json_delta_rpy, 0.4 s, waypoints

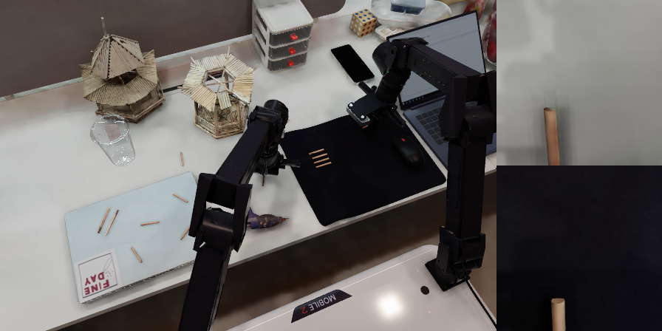R 423 -358 20, -3 17 -99, 99 15 -1, 3. L 388 -21 15, 12 -6 -99, -51 -86 -1, 3. Camera -69 208 872, 49 -20 -85, -37 -93 0

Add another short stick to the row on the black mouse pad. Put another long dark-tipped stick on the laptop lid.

{"right": {"position": {"x": -1.4, "y": 44.0, "z": 27.1}, "rotation": {"roll": -0.3, "pitch": 0.8, "yaw": -0.5}, "grip": 0.00}, "left": {"position": {"x": -5.3, "y": 84.7, "z": 47.2}, "rotation": {"roll": -0.4, "pitch": 0.0, "yaw": -0.3}, "grip": 0.00}}
